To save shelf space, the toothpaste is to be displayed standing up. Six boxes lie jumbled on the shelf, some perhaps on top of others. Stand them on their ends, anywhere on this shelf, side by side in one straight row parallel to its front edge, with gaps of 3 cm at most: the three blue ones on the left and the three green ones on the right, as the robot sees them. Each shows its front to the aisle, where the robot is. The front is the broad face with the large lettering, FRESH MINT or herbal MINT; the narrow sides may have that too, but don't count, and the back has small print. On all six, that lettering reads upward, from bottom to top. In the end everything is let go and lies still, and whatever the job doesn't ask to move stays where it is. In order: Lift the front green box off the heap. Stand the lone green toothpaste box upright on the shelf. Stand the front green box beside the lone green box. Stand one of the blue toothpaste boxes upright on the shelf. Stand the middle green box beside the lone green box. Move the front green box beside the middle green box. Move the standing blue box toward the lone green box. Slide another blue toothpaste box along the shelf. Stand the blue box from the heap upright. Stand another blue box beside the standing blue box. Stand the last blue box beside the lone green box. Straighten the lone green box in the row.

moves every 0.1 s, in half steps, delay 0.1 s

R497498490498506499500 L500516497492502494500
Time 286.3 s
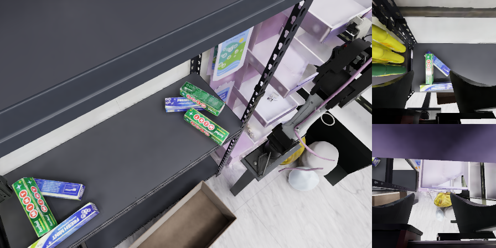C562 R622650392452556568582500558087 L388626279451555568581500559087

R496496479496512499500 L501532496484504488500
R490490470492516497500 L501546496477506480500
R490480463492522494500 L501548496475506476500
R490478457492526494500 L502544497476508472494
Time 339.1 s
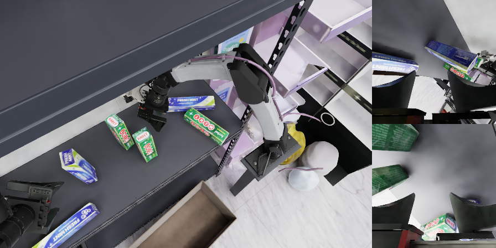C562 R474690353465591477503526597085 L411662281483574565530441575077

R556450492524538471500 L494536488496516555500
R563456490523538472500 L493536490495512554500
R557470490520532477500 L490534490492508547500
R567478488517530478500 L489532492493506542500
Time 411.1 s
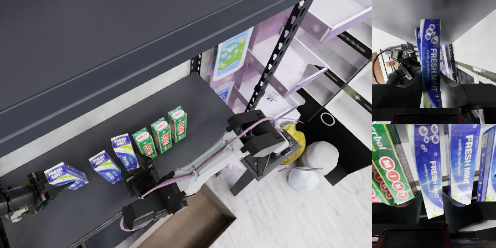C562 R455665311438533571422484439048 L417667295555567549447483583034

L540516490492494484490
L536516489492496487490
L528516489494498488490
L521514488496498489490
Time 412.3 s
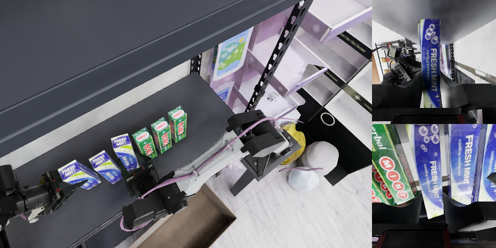C562 R455665311438533571422484439048 L423669296557566549444487582034

L509522484493500492490
L509522484493500492490
L508520486493500492490
L510518487495500494490
L510518487495500494490
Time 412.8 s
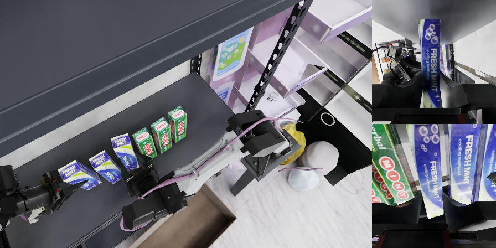C562 R455665311438533571422484439048 L423669296557566549444488582034

L510518487495502494490
L509520484495502494490
L508520486495502494490
L508520486495502494490
L509520484495502494490
L508518486495502494490
L509520484495502494490
L508520486495502494490
L508520486495502494490
L508520486495502494490
R503482500500500503490 L516526479492502491490
R504464498502502504490 L522534474490500487490
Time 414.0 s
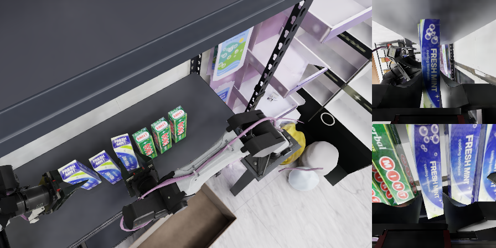C562 R455665311438533571422484439048 L424670296557566549443489582034

R506446499502502507490 L520528480491500488490
R504428495500502513490 L515516486494500491490
R499412494498502519490 L510506493496500492490
R497408498497504520490 L509506492496502492490
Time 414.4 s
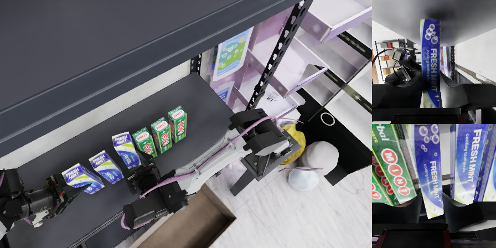C562 R456660312439532573421486440048 L425673294558566547443492582034

R496410499498504519490 L510506490498502493490
R494414501500504517490 L509506492498502493490
R495416504500504517490 L509506492498502493490
R494416508501506516490 L509506492498502493490
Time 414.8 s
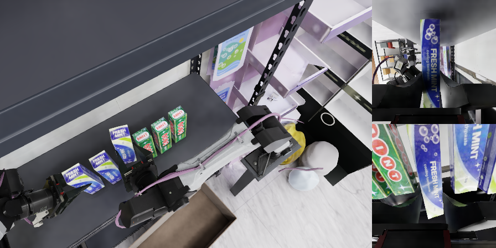C562 R456650312438527574421480442048 L425673294558566547443492582034

R494416515499506514490 L510506490498502493490
R491414518499506514490 L509508492498502493490
R492414521499506514490 L509506492498502493490
R493410520501506516490 L509506492498502493490
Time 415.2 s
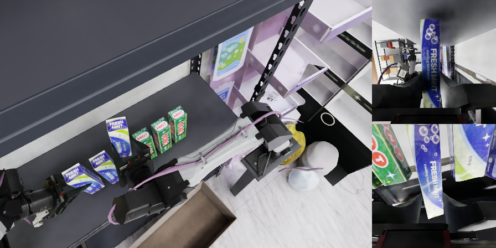C562 R455641314440524576420476444048 L425673294558566547443492582034

R495404524501508516490 L509508492498502493490
R497398528501510516490 L509508492498502493490
R508394536498510516490 L509508492498502493490
R518396543497512518490 L509508492498502493490
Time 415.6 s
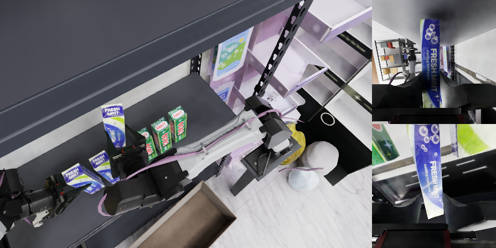C562 R454630318442520579419472448048 L425672294559566547443492582034

R520404543498510516490 L509508492498502493490
R532414547498512516490 L509508492496502495490
R545426554499512512490 L505506494
R554432558497514510490 L502504497
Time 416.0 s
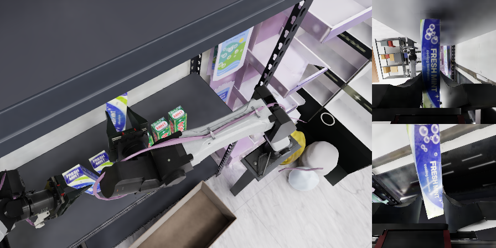C562 R458619326446518583417470453048 L426673294560565547443493582034

R544448545497510510490 L502504497
R546466545496510509490 L502504497
R554486545498510503490 L502504497
R562496554497512498490 L502504497
